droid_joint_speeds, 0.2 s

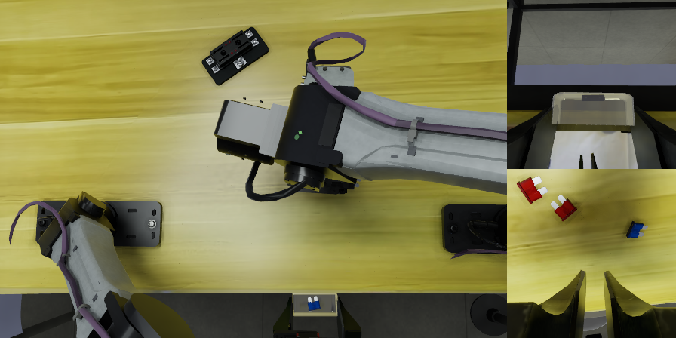R joints 75 99 70 -64 9 79, 65 -32 62, 13 -9 -99, -6 -99 8, 16. L joints -124 135 95 -67 -21 52, -124 -26 -14, 45 1 -89, -2 100 1, 66. Camera -2 -1 697, 13 10 -99, 1 -100 -10

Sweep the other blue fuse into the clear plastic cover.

[-0.35, -0.04, 0.02, -0.01, 0.19, 0.25, 0.82, 0.00, 0.00, 0.00, 0.00, 0.00, 0.00, 0.70]
